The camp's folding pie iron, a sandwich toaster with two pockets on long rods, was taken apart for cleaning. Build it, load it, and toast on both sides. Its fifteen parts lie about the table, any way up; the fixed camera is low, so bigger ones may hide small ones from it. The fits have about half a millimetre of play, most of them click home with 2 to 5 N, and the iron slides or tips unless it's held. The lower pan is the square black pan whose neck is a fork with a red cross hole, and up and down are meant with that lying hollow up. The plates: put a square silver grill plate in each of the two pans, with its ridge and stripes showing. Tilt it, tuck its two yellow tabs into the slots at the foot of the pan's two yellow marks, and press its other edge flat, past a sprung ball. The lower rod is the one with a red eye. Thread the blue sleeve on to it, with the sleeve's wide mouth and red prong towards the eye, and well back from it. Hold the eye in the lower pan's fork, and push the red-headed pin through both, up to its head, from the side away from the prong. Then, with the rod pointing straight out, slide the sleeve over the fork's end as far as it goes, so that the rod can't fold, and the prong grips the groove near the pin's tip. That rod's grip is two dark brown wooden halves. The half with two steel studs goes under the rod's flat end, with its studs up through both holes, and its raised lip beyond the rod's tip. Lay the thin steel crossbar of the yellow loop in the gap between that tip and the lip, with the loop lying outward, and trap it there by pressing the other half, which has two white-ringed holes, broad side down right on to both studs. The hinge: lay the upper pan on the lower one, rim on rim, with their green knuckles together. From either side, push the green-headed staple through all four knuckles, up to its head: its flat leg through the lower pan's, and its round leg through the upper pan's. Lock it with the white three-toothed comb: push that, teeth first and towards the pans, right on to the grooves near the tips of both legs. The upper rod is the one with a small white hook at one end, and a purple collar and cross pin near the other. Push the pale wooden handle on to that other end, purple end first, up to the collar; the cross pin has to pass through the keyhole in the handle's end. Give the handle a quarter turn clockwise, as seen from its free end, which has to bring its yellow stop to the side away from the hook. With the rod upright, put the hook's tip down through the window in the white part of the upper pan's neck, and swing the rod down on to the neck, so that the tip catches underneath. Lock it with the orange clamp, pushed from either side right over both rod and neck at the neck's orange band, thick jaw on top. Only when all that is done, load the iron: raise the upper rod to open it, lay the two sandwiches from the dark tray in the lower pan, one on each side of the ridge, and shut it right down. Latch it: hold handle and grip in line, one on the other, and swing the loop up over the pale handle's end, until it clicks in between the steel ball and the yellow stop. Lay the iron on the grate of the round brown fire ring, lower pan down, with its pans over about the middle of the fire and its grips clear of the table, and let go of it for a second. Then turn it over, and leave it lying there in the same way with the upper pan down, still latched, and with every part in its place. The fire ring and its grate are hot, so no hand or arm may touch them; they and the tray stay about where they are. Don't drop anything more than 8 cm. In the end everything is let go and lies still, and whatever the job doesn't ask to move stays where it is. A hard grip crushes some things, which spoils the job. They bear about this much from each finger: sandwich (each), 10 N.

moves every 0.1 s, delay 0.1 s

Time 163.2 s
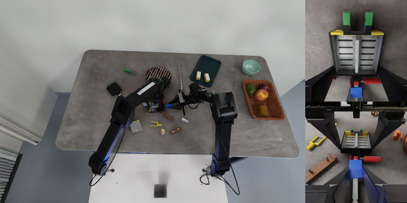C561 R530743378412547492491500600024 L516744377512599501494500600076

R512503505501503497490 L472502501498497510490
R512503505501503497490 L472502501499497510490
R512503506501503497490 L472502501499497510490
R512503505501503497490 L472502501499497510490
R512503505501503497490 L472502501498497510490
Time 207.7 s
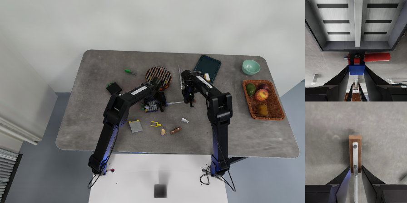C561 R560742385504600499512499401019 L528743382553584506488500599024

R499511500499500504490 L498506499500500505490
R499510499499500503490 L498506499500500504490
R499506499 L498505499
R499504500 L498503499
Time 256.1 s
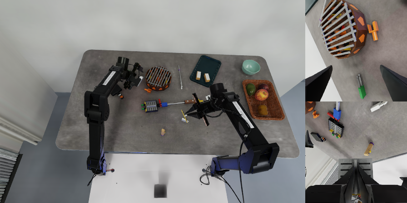C561 R547701345430572506541547422005 L482723418544579542448561440086

L470521495490501514500
L467520493489503515500
L470517493490502512500
L469517489489503512500
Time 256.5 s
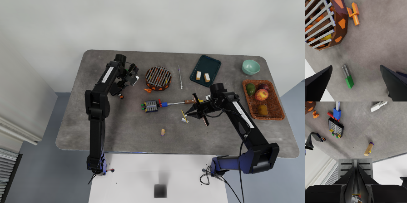C561 R547701345430572506541547422005 L469728417528590532438543434086

L467516487488504513500
L472514487489503511500
L471514484488504511500
L472513483488505511500
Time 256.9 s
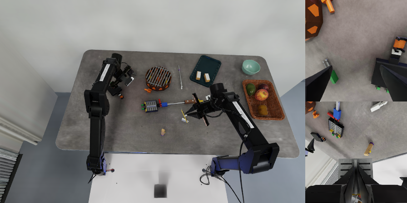C561 R547701345430572506541547422005 L460731415517596523433528432086

L472513483488505510500
L482511487491503506500
L487511488492503504500
L489511489493503504500
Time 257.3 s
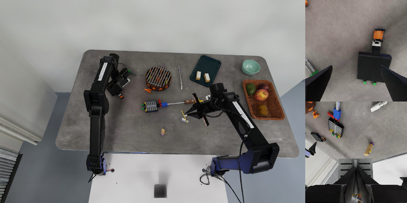C561 R547701345430572506541547422005 L452733411508599513428515432086

L487512489492503504500
L488511490493503504500
L490510490494503503500
L492509491494503503500
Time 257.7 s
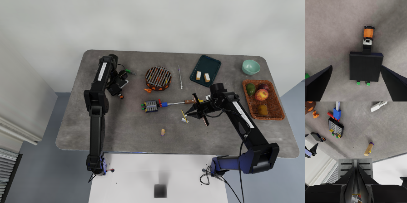C561 R547701345430572506541547422005 L448735409503600508427508433086

L492510492494503502500
L492510491494502502500
L492509491495502502500
L495507493496502501500
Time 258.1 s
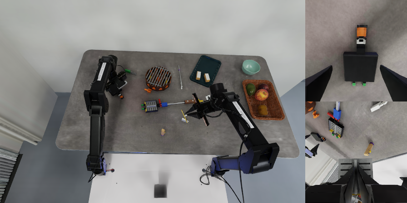C561 R547701345430572506541547422005 L445736407501600504426503433086

L498506495497502500500
L499504496497502500500
L499504496497501500500
L499505496497501500500
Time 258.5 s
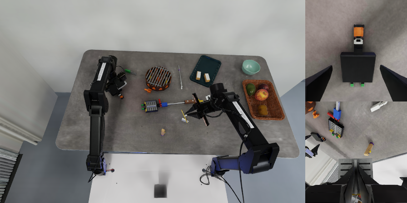C561 R547701345430572506541547422005 L445736407500600503425502434086

L499506495497501500500
L499504497
L500502498
hold
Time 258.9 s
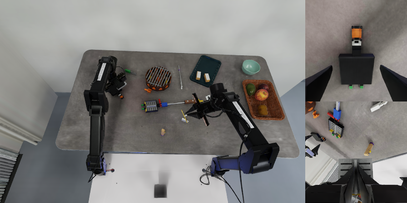C561 R547701345430572506541547422005 L444738406500600501425500434086

hold
hold
L500507500
L500512500
L500512501
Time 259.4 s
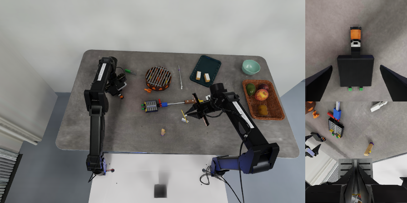C561 R547701345430572506541547422005 L444739405500600500425499434086

L500509503
L500506503
L500504504
L500503503
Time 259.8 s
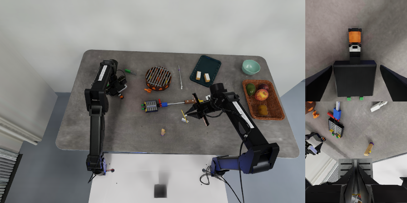C561 R547701345430572506541547422005 L444744405500600499424499434086

L500504503
L501503503
L500498504502500499460
L500498503502500499460
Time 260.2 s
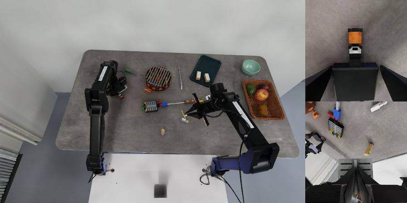C561 R547701345430572506541547422005 L444746405500600499424499434081

L500498502501500500460
L500498502501500500460
L500498502501500500460
L500498501
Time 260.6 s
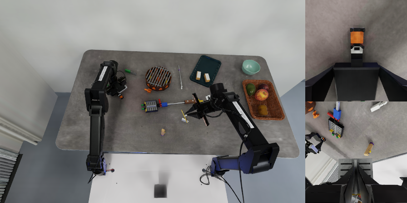C561 R547701345430572506541547422005 L444746406500600500424500435076

L500498501
L500498501
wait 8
R496509511504502498497 L503492500500497499490
R492517523508504497497 L506485500500495497490
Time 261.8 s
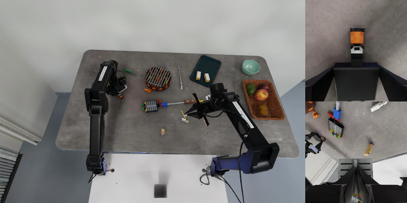C561 R547702345431572507541547422005 L444746406500600500424500435076

R492518527509505497497 L507484499500494497490
R491516531511506498497 L511488497499490495490
R488516533512507498497 L516490497499486494490
R490512527510506499497 L515493498499488494490
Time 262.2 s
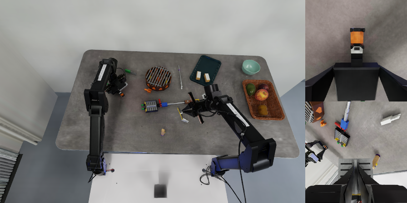C561 R544709353434573518540554426005 L447741406504600501431503428076

R488509529511508501497 L518493498499486493490
R485509532514509502497 L520493498498483491490
R481507534516511504497 L523493498497480490490
R481502534516512505497 L525493497497479489490
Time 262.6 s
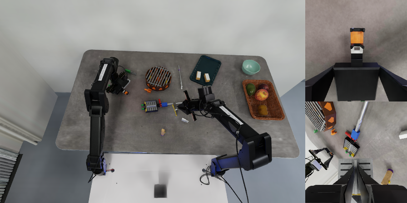C561 R539714363436569534534564431005 L452738405512599501445508417076

R480496530516512508497 L525492497496479489490
R480492527517512510497 L525491498496479489490
R482487522516512513497 L525491498495479489490
R483483520516512514497 L525490498494479489490
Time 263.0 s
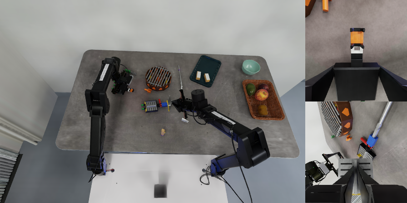C561 R531715371437556553520578441005 L460736404523597501469508405076

R484479514515512516497 L525490498493479489490
R485476510515511518497 L525490497492480489490
R488473505513510520497 L524488497492480489490
R491471501513510521497 L525487496492480489490
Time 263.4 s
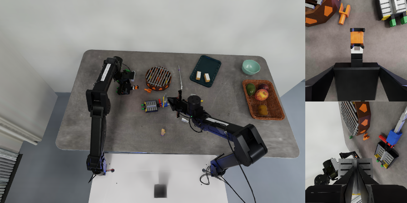C561 R525710374437534569498589454005 L468733403534594500494502400076

R493469497512509521497 L524487496491481488490
R495468494511507522497 L525488496490481488490
R493467493509506521497 L524488496489481488490
R490467492508505521497 L524486496489482489490
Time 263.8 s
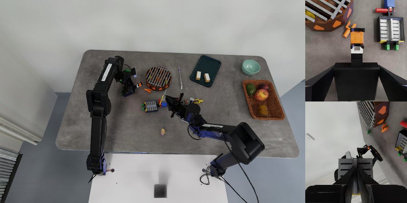C561 R522702372438510578473591467005 L475729401545590499517490402076

R493477496505503514497 L524485496488483489490
R499488500503502507497 L524485495488483489490
R502496501501502502497 L524485494487483489490
R501498501 L523485495486483489490
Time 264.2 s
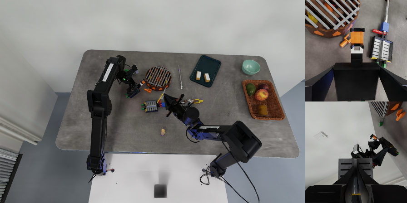C561 R520695371440497580460588473005 L482724399554584497535474410076

R500498500 L523484495486484488490
R501498500 L522483495485485489490
R501498500 L522482494485485489490
L522482493484486489490
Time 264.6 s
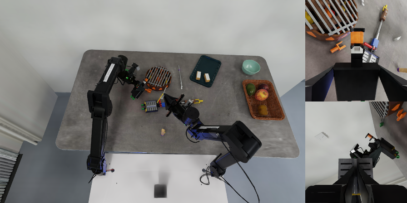C561 R520695371441497580460588474005 L489719397564577495548455425076

L521483493483486489490
L520482494483487490490
L520481493483488490490
L520480492482488490490
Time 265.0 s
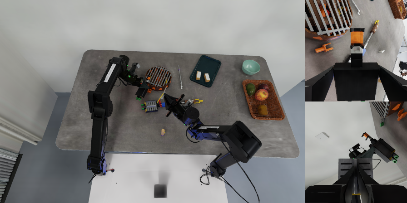C561 R520695371441496581459587474005 L495714395572569492554436445076

L520479492482489490490
L519480493482489490490
L518480492481490491490
L517479492481490491490
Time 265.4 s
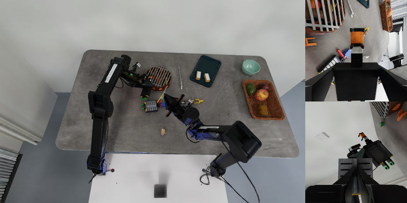C561 R520695371441496581459587474005 L500709392579560488554422469076

L517479491480491491490
L517478491480492491490
L512485495487495493490
L510486495488496494490
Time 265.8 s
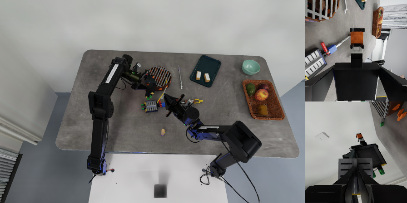C561 R520695371441496581459587474005 L505703389585550485550414495076

L509486495488496494490
L510485494488497494490
L508489496493498495490
L507490497494499496490
